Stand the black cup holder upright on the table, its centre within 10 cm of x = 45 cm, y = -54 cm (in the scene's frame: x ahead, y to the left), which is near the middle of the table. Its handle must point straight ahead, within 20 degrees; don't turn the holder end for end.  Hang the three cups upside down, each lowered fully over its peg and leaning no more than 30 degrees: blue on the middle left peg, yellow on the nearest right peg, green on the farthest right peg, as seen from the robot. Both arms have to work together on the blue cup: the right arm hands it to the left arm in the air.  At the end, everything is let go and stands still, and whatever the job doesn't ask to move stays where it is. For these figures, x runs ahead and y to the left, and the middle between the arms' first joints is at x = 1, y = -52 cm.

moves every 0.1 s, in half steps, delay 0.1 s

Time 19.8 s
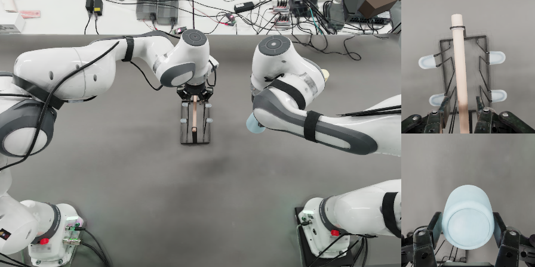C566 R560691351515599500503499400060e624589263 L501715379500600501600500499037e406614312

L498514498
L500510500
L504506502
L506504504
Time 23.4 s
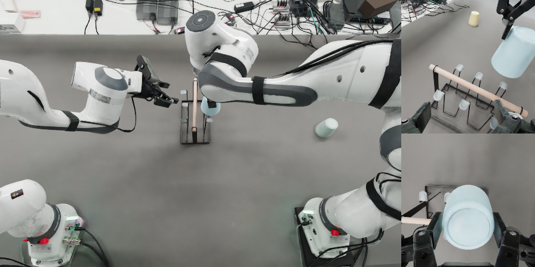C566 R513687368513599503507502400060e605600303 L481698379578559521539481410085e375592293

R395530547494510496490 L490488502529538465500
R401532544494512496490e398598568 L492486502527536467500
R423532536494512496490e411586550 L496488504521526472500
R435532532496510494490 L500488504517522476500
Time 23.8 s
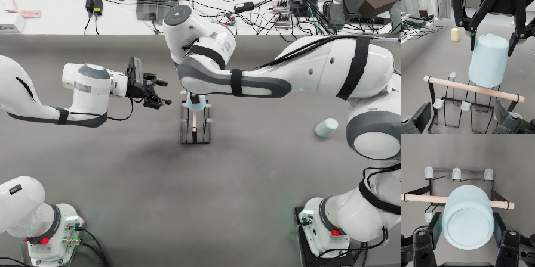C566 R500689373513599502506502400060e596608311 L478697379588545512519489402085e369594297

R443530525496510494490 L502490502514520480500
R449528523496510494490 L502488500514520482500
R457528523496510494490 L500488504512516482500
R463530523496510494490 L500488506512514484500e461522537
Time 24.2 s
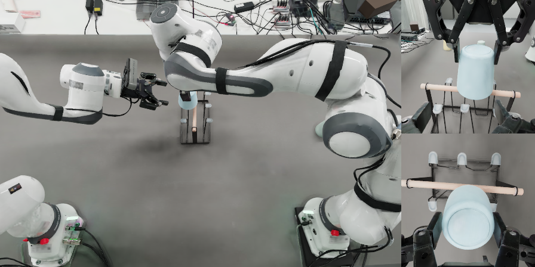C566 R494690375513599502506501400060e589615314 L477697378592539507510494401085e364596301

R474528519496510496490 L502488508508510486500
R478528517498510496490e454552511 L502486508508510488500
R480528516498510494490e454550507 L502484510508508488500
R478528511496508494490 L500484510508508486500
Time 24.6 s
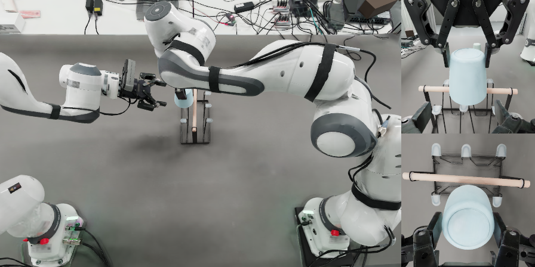C566 R491690379513599503505502400060e585619315 L476698377593536504506496400085e361597304

R472528501494506496490 L498484512508508486500
R474530499492506498490 L500484512508508488500
R482530500490506498490 L502486512506506490500
R490530500490506498490 L504484512504504490500
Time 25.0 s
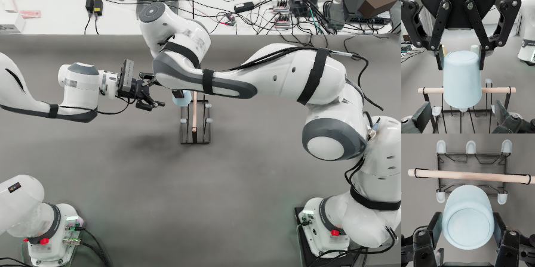C566 R488691379514599504505504400060e582621315 L475698377594534502503498400085e360598305

R492528498490506498490 L506484512504504492500
R494528496490506498490 L506484512504502492500
R494526494490506496490 L506484512504502492500
R492522498494504498490 L506488510504502492500
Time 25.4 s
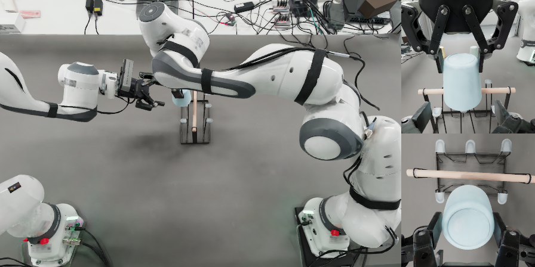C566 R489692379515599502504501400060e580623315 L475697378594533502502499400085e359598306

R488514502 L504492508502502494500
R490504506 L502496504
R494492504
R500488504
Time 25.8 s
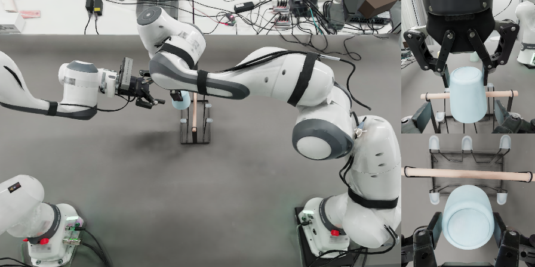C566 R487695379516599500503499400060e579626316 L476696379595530501502499400085e358599307

R502490500
R502496498
R504500498
R504500498
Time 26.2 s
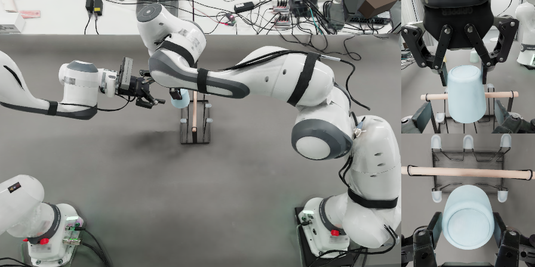C566 R487694379515599500502500400060e578627316 L476695379595530501501499400085e357600308

R504500498
R504500498
R504500498
R504500498
R504500498
R504500498
R504500498
R504500498
R504498498
R502496500
R502496500
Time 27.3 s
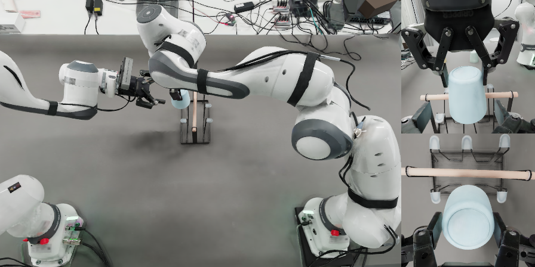C566 R487694379515599500502499400060e578626316 L476695379595530501501500400085e357600307

hold
hold
hold
R498502504
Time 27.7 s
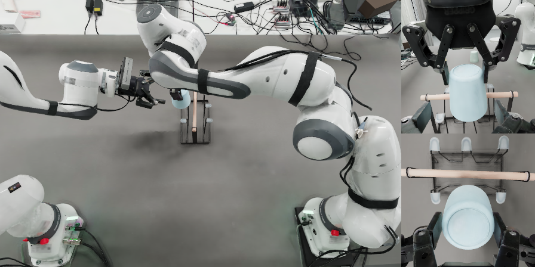C566 R488694378516599500502500400060e579626316 L476695379595530501501500400085e358600307

R498502504
R498502504
R496502504
R496502502 L500504498
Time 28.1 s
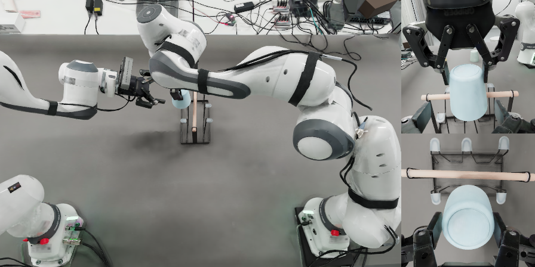C566 R488694379516599500502500400060e579626316 L476695379595531501501500400085e358599307

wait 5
L508504500
L518506500
L534514499
L546518501
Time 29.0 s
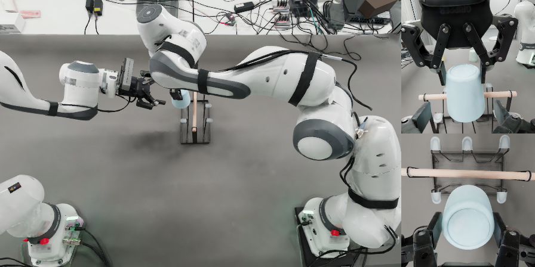C566 R488694379515599500502500400060e579626316 L477696377595532500500500400085e359599307

L544514507
L546510515500494496500
L542508521498494494500
L539508523498494492500
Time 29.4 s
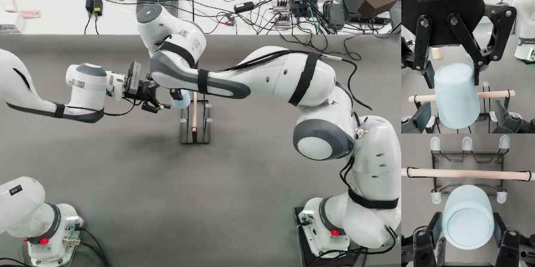C566 R488694379515599500502500400060e579626316 L482699375593536500499501400085e362600308

L535508523498494490500
L533508525498494490500
L531510523498494490500
L531510523498494490500
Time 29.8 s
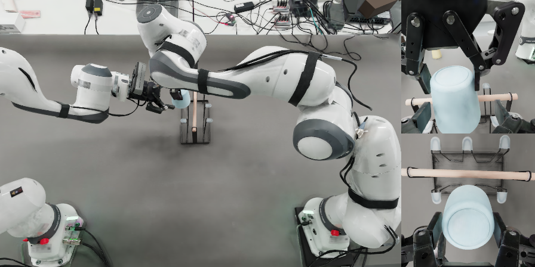C566 R488694379515599500502500400060e579626316 L485699375593536500500500400085e363601310

L532512521498494490500
L528510521500494490500
L522508521500496490500
L518506520500496490500
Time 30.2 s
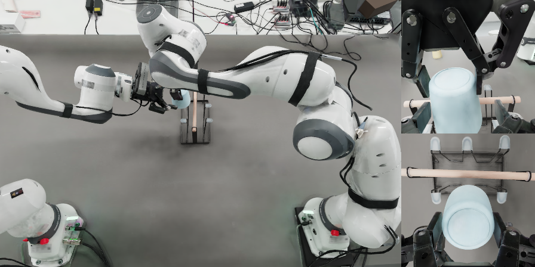C566 R488694379515599500502500400060e579626316 L487700375593536500501500400085e363602312

L516506518500496490500
L516506518500496490500
L516506518500496490500
L514508516500496492500
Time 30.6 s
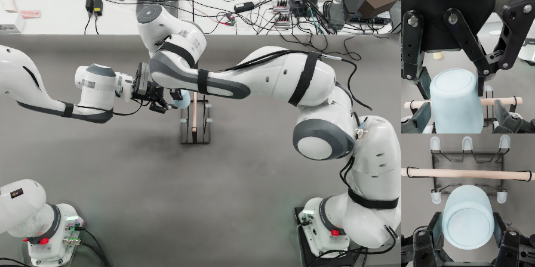C566 R488694379515599500502500400060e579626316 L488700377594535502501501400085e363603313

L512508510498498492460
L508508504496500494460
L504506500496500496460
L502504498498500498460
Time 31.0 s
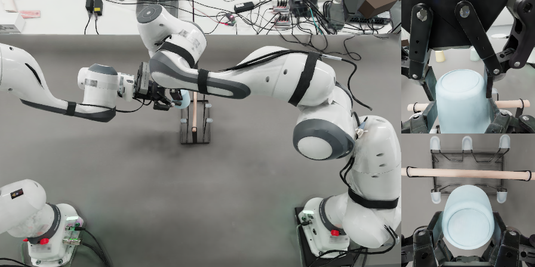C566 R488694379515599500502500400060e579626316 L489701378595531502502501400069e361606317

L500500496498500500460
R498494500 L498498496498500502460
R498492500 L498498496498500502460
R498494500 L498498496
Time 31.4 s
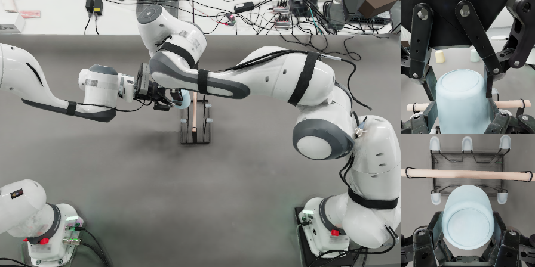C566 R488695379515599500502500400060e579626316 L490701378595531502502500400069e360607318

R498494500 L498498496
R498494500 L498498496
R498494500 L498498496
R498494500 L498498496
R498494500 L498498496
R498494500 L498498496
R498494500 L498498496
R498494500 L498498496
R498494500 L498498496
R498494500 L498498496
R498494500 L498498496
R498494500500500500525 L498498496
R498494498500500500525 L498498496
R498496498500500500525 L498500496
R500498500500500500517 L498500496
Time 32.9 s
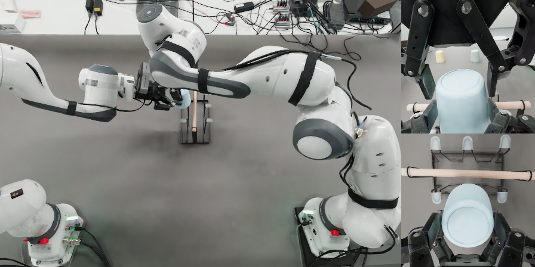C566 R486693379514599500502500400080e579626316 L490701378595531502503498400069e360607318

R508510500500502496505 L496500496
R512514500 L496500496
R512516500 L496500496
R512514500 L496500496
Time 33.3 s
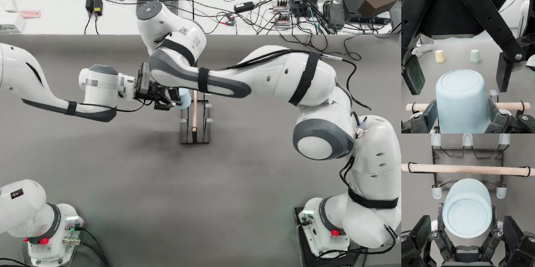C566 R486692379514599500502500400085e579626316 L490701378595531502503498400069e361607318

R510512500 L496500496
R508508500 L496502496
R504504500 L496502496
L496504496
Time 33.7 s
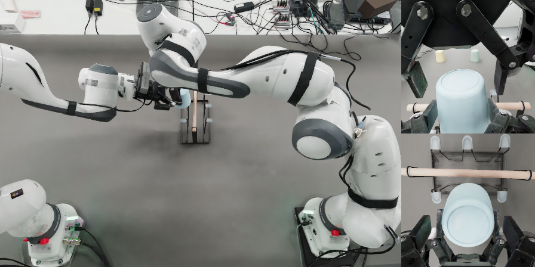C566 R488694379515599500502499400085e579626317 L490700378595531502503499400069e361606317

R512494498 L498502496
R526492499 L498502498
R556486499 L500512500
R582478502 L502522502
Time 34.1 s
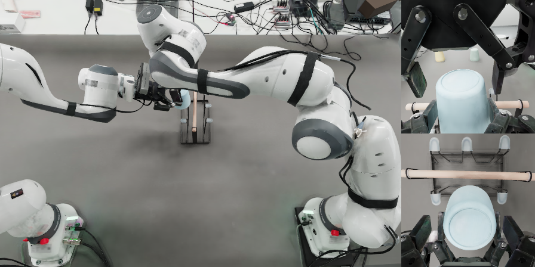C566 R489695379517599500501499400085e581624316 L489701378595532502502499400069e361606317

R600480502 L504536506
R610486497 L508548508
R608508487498496506500 L512556508
R603526478496494506500 L516562508
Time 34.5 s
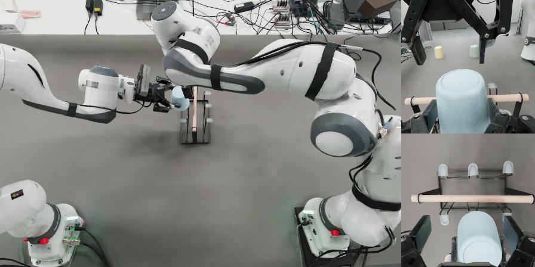C566 R503694382518598502499502400085e589615314 L488705377594535502502501400069e362607318

R599538474494494508500e573424452 L520564512498498492490
R595544474494494508500e565434452 L522564515498498492490
R593542480496494508500 L524564519496498490490
R592540482498494508500 L522570519496496492490
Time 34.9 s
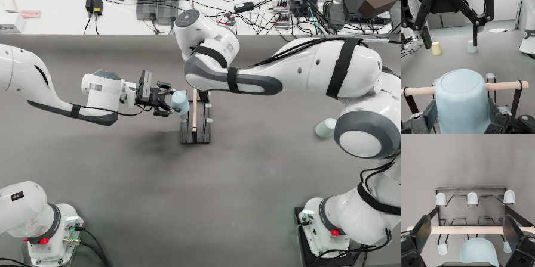C566 R517701382519598500499501400085e597607311 L489711377594534501501502400069e362610322

R590536486498494508500 L520580514496496494490e502572566
R592532490498494510500 L520584512496496494490e504572564
R592526496498494510500 L520584510494496494490
R592522502498494512500 L518580510494496494490
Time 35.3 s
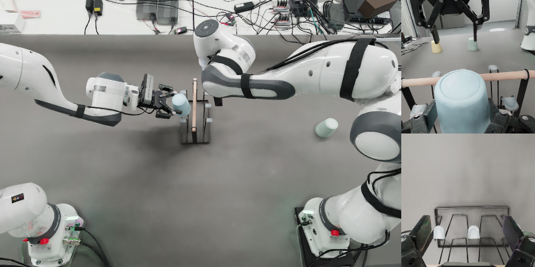C566 R530708382519598501500501400085e603602307 L489719378594534501500502400069e363615327

R590518508498494512500 L516572508494494494490
R588514512498496512500 L514566508496494494490
R586510516498496512500 L514556506496494494490
R584508520498496514500 L512550506496496496490e507544532
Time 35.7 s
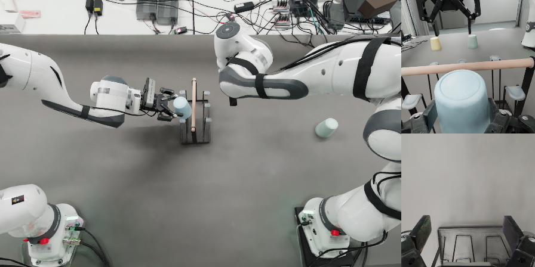C566 R544713386518598500499500400085e609599306 L490725378594533501500502400069e364619330

R581506522498494514500 L512544506496496496490e509536526
R581504524500494514500 L512538504496496496490
R581504524500494512500 L512530504496496496490
R579504524500496512500 L510528504496494496490
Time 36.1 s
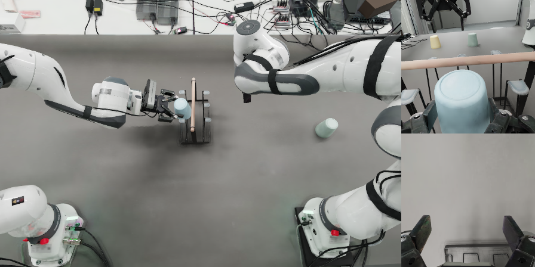C566 R558715392516599500500500400085e613598305 L490727378594534501500502400069e364620331

R577504526500496512500 L508526504496494494490
R577504526500494512500 L508526504496494494490
R577504528500494514500 L508524504496496496490
R577504528500494514500 L508520504
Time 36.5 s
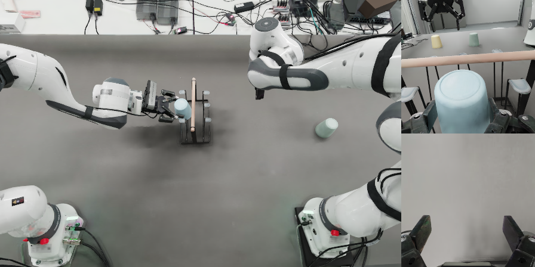C566 R572718398515599499500499400085e616597306 L490728378594533502502501400069e365622332

R577502528502496512500 L506512504
R577502530502496512500 L504508502
R575502528502496512500 L498508502e512496496
R573504530502494512500 L494508502e512490494
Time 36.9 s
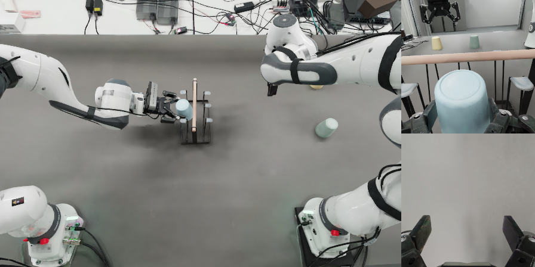C566 R585720403513599498500498400085e620597307 L492729379595530502502500400069e365624334

R573506532502494512500 L492508502
R573508534502496512500 L492508502
R573512536502496512500 L490508502500500506490
R571514540502496512500 L490508502500500506490
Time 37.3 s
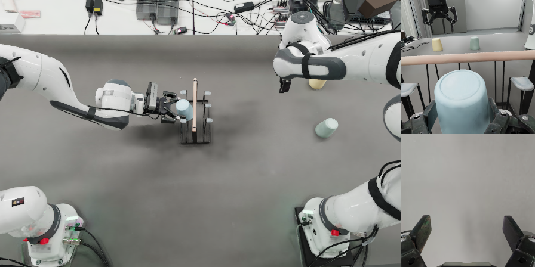C566 R599721408512599498500498400085e623598308 L493729379596529502502499400069e365624334

R571518542502494512500 L490508502500500506490
R569522546502494512500 L490508502500500506490e518480486
R569522550504496512500 L490508502500500508490e520480486
R571522556504496512500 L490508502502500508490
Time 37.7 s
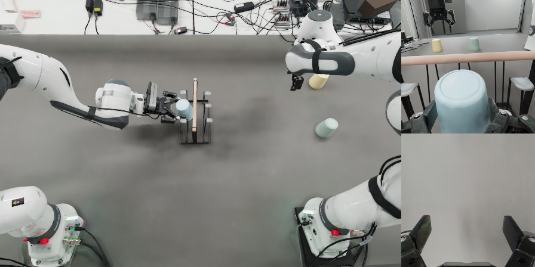C566 R612723412510600498500498400085e626598311 L493729379596527501502499400069e365624334

R571520560504496512500 L490508502502498510490
R571520562502496512500 L488508500502498512490
R570520564502496512500 L488508500502500512490
R570520564504494510500 L488508500502500512490
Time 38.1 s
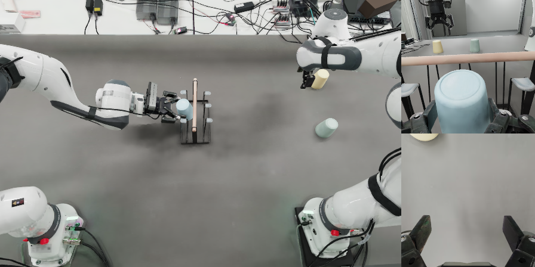C566 R625726417507600498500498400085e629601314 L493729379596527502502499400069e366624334

R572520566504494510500 L488508500502500512490
R572520566504496510500 L488508500502500512490e529470479
R574520566504496510500 L488508500502500512490e531468479
R576520566504496510500 L488508500502500512490
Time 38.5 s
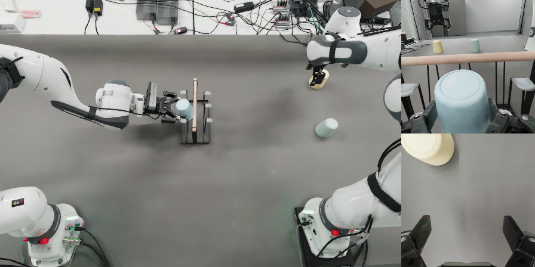C566 R638728423506600498500498400085e633604319 L493729379596526502502499400069e366624334

R576520564504496510500 L488508500502500512490
R571518562502496510500 L488508498500500512490
R549514551502496510500 L488508498500498510490
R539512547502494510500 L488508498500498510490
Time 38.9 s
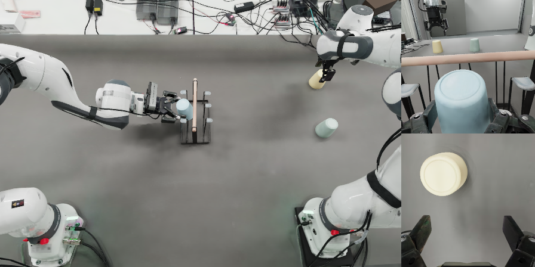C566 R651731429505600499500499400085e636608324 L493729379596527502502500400069e368623333

R531510541502494510500 L488508498500500510490e527472479
R529508537502496510500e507526528 L488508498500500510490e529470479
R525506533500496508500e507524524 L488508498500500512490
R523504531500496508500 L486510498500500514490
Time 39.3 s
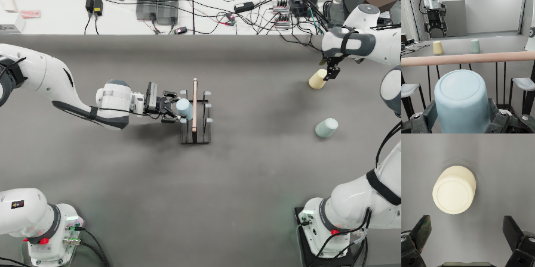C566 R656733432503600499500499400085e638611327 L493729379596526502502500400069e369623333

R509502526500494506500 L486508496500500512490
R505502526502494508500 L486508496498498512490
R507504524502496508500 L488508496498498512490
R513504522502496508500 L486508496498498512490
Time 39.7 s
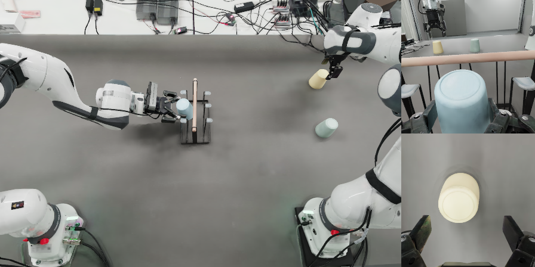C566 R658733434503600499500499400085e639612329 L493729379596527502502500400069e370622332

R515504522502496508500 L486508496498500512490
R513504522502496508500 L486508496498500512490e527472477
R508502520500496508500 L486508496498500512490e527472477
R504500518500496508500 L486508496498500512490
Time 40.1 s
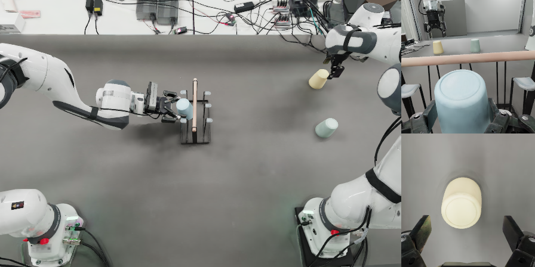C566 R661734435503600499500499400085e640613330 L493729379596526502502501400069e370622332

R500500518502496508500 L486508496498498512490
R498500518502496508500 L486508494498498512490
R498500516502494506500 L486508494496498512490
R498500516502494506500 L486510494498500512490
